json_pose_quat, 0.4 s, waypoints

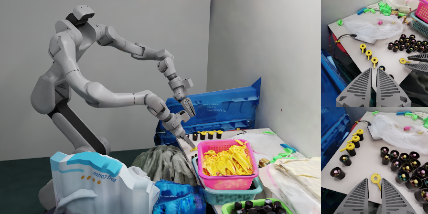R 615 63 35, 43 46 -78, 70 -72 -4, 36. L 572 238 147, 54 -9 -84, -17 -99 0, 14. Camera 1068 -1665 907, -32 88 -34, 94 34 0
{"right": {"position": [0.615, 0.063, 0.035], "rotation": [0.142, -0.876, -0.349, -0.302], "gripper": 0.036}, "left": {"position": [0.572, 0.238, 0.147], "rotation": [0.023, 0.955, -0.081, 0.285], "gripper": 0.014}}

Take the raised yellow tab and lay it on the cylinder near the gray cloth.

{"right": {"position": [0.620, 0.049, 0.036], "rotation": [0.186, -0.807, -0.469, -0.306]}, "left": {"rotation": [0.024, 0.955, -0.081, 0.284], "gripper": 0.015}}
